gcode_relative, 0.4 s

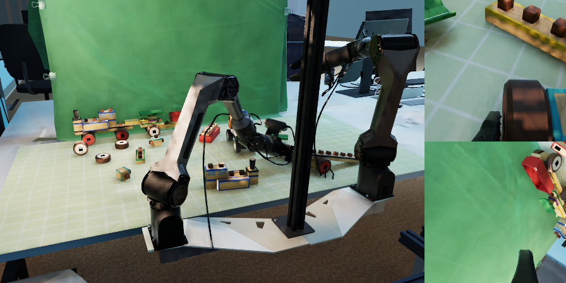R 378 -259 285, 73 55 -40, -66 45 -60, 52. L 275 -188 28, 33 -83 -45, -93 -38 1, 75. Camera -689 424 499, 88 -31 -36, -33 -94 0

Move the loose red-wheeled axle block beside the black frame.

T1 G91 G1 X0.0 Y0.0 Z0.0 A0.0 B0.0 C0.0 S51.6
T2 G91 G1 X0.0 Y0.1 Z-0.5 A0.0 B0.0 C0.0 S96.7
